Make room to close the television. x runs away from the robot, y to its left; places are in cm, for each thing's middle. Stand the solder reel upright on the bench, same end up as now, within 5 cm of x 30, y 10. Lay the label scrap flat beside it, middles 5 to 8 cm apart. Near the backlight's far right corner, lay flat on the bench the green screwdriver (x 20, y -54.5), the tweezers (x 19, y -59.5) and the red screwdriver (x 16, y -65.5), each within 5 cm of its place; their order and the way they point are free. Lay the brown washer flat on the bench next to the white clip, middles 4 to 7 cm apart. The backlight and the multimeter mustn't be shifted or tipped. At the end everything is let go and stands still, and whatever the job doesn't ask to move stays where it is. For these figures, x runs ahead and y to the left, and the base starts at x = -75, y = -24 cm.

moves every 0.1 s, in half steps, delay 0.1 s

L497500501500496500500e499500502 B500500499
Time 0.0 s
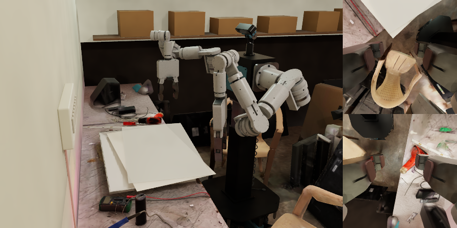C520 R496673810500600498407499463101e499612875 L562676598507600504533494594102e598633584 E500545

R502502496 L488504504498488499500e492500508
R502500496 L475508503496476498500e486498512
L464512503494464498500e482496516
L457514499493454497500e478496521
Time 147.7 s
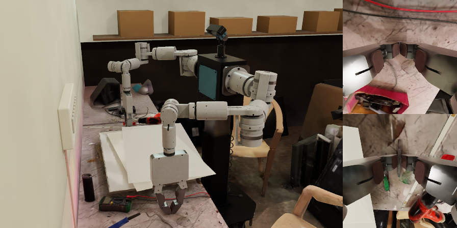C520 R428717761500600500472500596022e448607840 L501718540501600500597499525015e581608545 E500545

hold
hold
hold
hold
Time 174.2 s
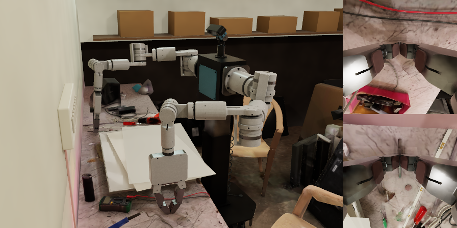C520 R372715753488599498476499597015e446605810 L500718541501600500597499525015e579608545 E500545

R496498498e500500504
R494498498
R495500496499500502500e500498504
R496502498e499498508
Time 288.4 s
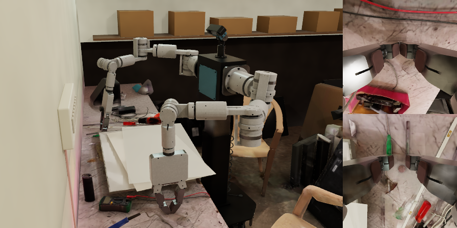C520 R385713752480598494469500595043e447597830 L500718541501600500597499525015e580608545 E500545

R500502500500500500508
hold
R507498505503500493500
R513498510505500487500
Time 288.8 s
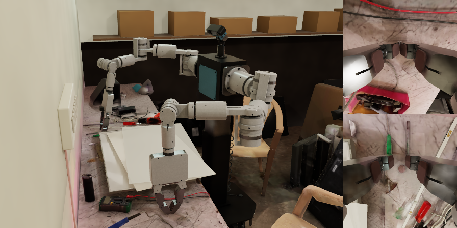C520 R385713752481598494468499595047e447597829 L500718541501600500597499525015e580608545 E500545

R510498506503500488500
R508498506502500490500
R510500508505500489500
R510500506505498489500
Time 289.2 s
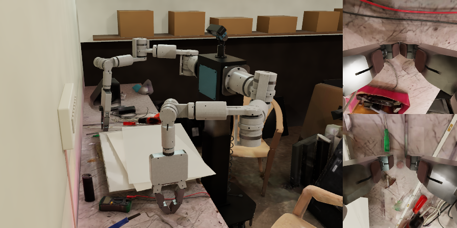C520 R388712755489599497468499595045e446598824 L500718541501600500597499525015e580608545 E500545

R511500505502498490505
R508500506501500492500
R505500504
R504504502502500496506
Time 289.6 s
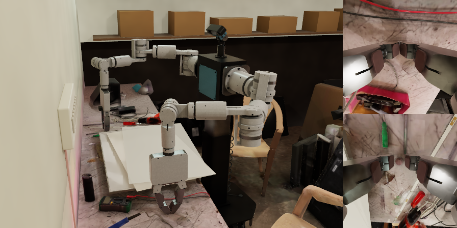C520 R389712756496600499468500595045e446598819 L500718541500600500597499525015e580608545 E500545

R503506503
R504508502
R503506503501500498500
R503506503
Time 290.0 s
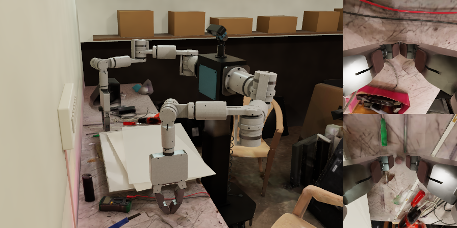C520 R390713757498600500467500595045e446599818 L500718541500600500597499525015e580608545 E500545

R502504501501500498506
R500504500e499502491
R498504499
R500506500500500500506
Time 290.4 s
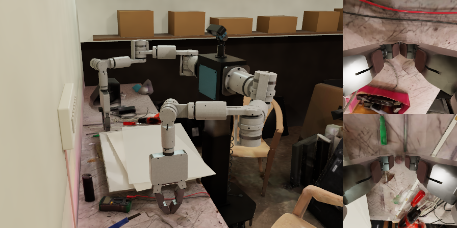C520 R391714757499600500467500595046e446599817 L500718541500600500597499525015e580608545 E500545

R500506500
R500506500
R500506500
R500506500
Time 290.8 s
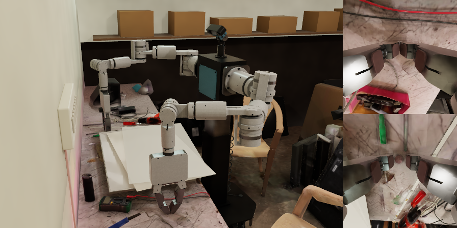C520 R391715757500600500467500595045e446600817 L500718541500600500597499525015e580608545 E500545

R500504500
R500504500
R500506500
R500506500500500500507
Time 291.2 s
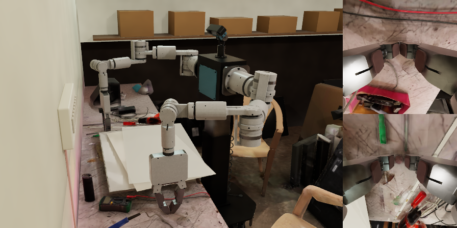C520 R391716757500600500467500595046e446600817 L500718541500600500597499525015e580608545 E500545

hold
hold
R500500500500500500506
hold
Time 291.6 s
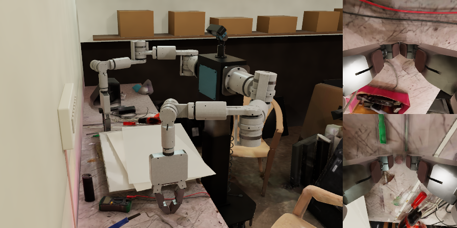C520 R391716757500600500467500595046e446601817 L500718541500600500597499525015e580608545 E500545

hold
hold
hold
R500500500500500500505
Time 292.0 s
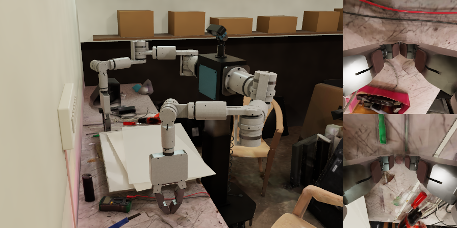C520 R391716757500600500467500595043e446601817 L500718541500600500597499525015e580608545 E500545

hold
hold
R500500500500500500507
R500502500
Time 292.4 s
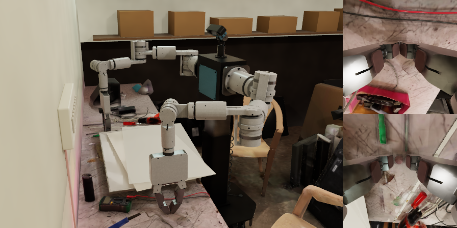C520 R391716757500600500467500595046e446601817 L500718541500600500597499525015e580608545 E500545

R500504500
R502502501500500500505
hold
R500500500500500500505
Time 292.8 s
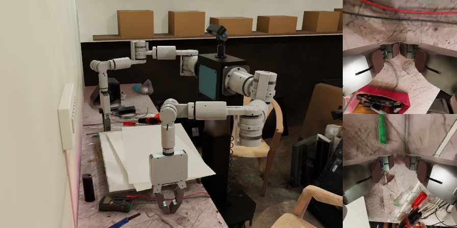C520 R391717757500600500467500595046e446601817 L500718541500600500597499525015e580608545 E500545

hold
hold
hold
hold
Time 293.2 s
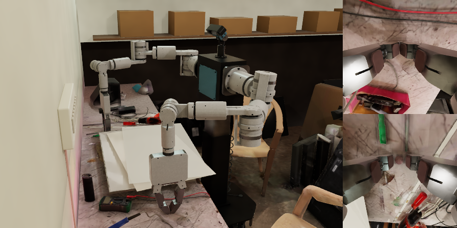C520 R391717757500600500467500595046e446601817 L500718541500600500597499525015e580608545 E500545

hold
hold
hold
R500500500500500500505
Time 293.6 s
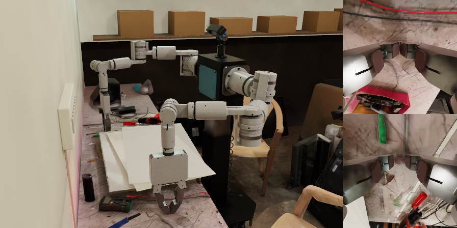C520 R391717757500600500467500595046e446601817 L500718541500600500597499525015e580608545 E500545

hold
hold
R500500500500500500505
R500502500
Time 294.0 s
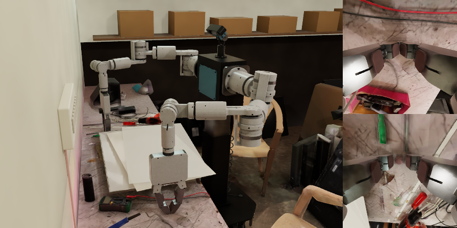C520 R391717757500600500467500595046e446601817 L500718541500600500597499525015e580608545 E500545

hold
hold
hold
hold
hold
R500502500
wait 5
R499504502500500500484
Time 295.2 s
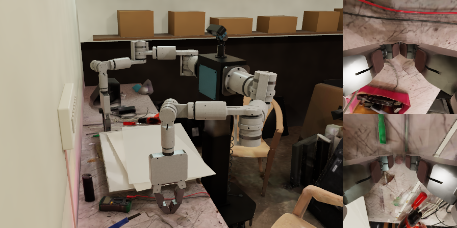C520 R391717757500600500467500595046e446601817 L500718541500600500597499525015e579608545 E500545

R500504500500500500484
R500504500500500500508
hold
hold
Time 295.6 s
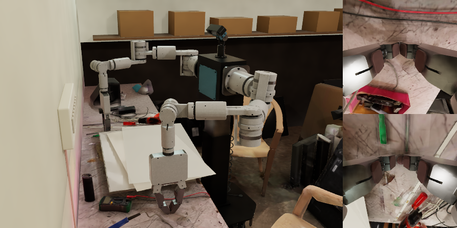C520 R391717756500600500467500595029e446601817 L500718541500600500597499525015e580608545 E500545

hold
hold
hold
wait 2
R501502503500500500492
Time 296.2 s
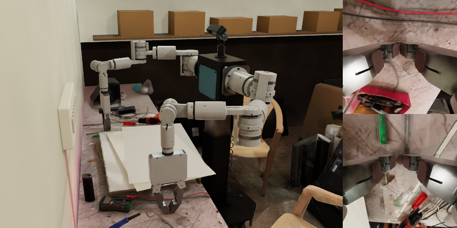C520 R391717756499600499468500595029e446601817 L499718541500600500597499524015e579608545 E500545

R502504501500500500492
R502502501501500498506
R501504498
hold
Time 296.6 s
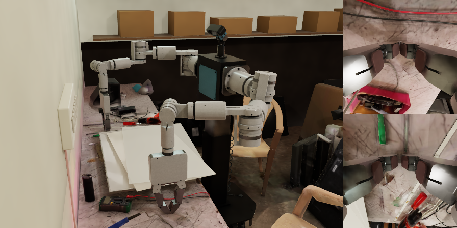C520 R391717757500600499467500595021e446601817 L499718541500600500597499524015e579608545 E500545

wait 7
R502494501
R502488501
R498478499
R498472499
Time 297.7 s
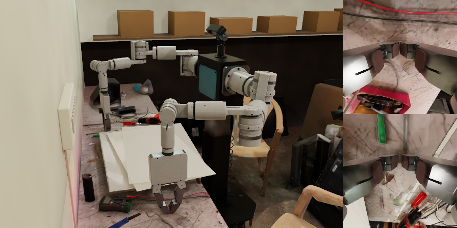C520 R391717757500600500467500595021e446601817 L499718541500600500597499524015e579608545 E500545

R499478497
R499478497
R500474500
R500472500
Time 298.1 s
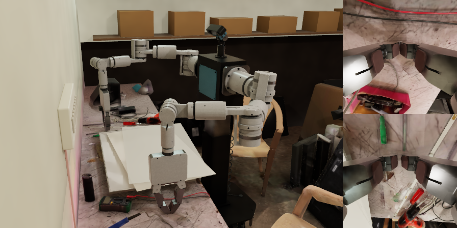C520 R391711758500600501467500595021e446598817 L499718541500600500597499524015e579608545 E500545

R498482499
R498492499
hold
hold
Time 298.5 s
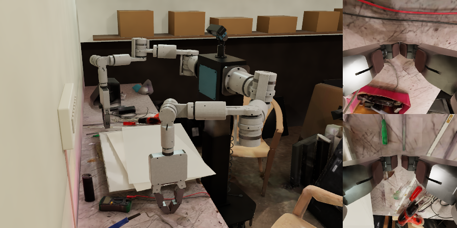C520 R391708758500600500467500595021e447597817 L499718541500600500597499524015e579608545 E500545

hold
R500500500499500502496
hold
hold
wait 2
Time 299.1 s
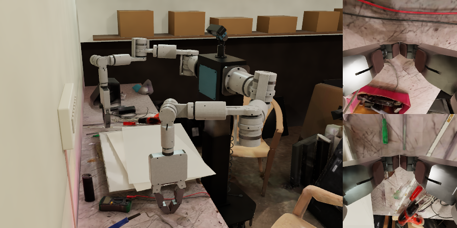C520 R392708757500600500467500595016e447596817 L499718541500600500597499524015e579608545 E500545

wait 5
Re500500496
R497500503500492500500e500500500
R491500505501482503500e500500506
R488502508500474504500e500498515
R488502513500466506500e501498524
R488502514501462507500e501498529
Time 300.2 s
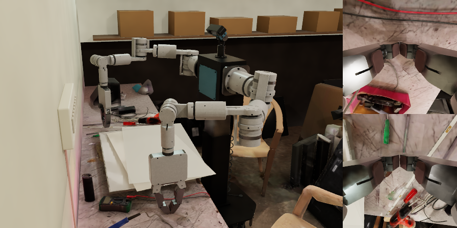C520 R390708758497600500453499588016e447596819 L499718541500600500597499524015e579608545 E500545

R484502517501456507500e501498529
R485502516501450509500e502498533
R487502516503450510500e503496536
R488504519505446509500e503498534
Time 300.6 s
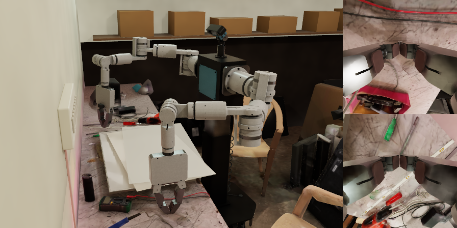C520 R387709760492600499428496569016e447596825 L500718541501600500597499525015e579608545 E500545

R491504518505446509500e503498534
R493504517505446509500e506498539
R493504517505446509500e506498537
R496504516505448509500e506498537
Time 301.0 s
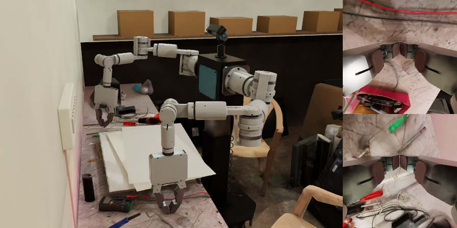C520 R385709764486599497405487528016e448595833 L500718541501600500597499525015e579608545 E500545

R498504514505450509500e507498535
R500502511505454509500e507498531
R500502511506460507500e507498526
R503504510504466506500e506500522
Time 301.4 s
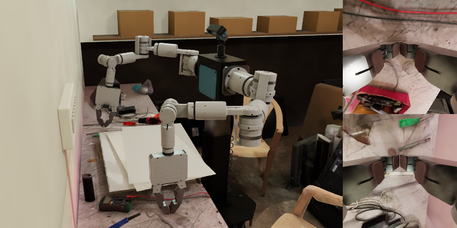C520 R384710766481598495402481495016e449595839 L500718541501600500597499525015e579608545 E500545

R504504506503472503500e505500519
R502502505503480503500e504500512
R501500503501490503500e501500507
Re501500503
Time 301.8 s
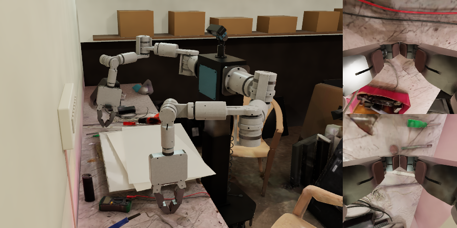C520 R385711768479598494406478473016e450595843 L499718541501600500597499524015e579608545 E500545

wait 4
R502502494
R502506490
R505506489
R505504489
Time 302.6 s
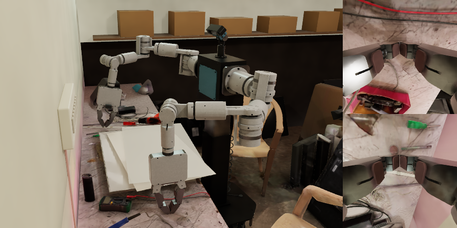C520 R385711767479597493407478472016e450595843 L499718541501600500597499524015e579608545 E500545

R504506491
R503504493
R502504494
R502506494
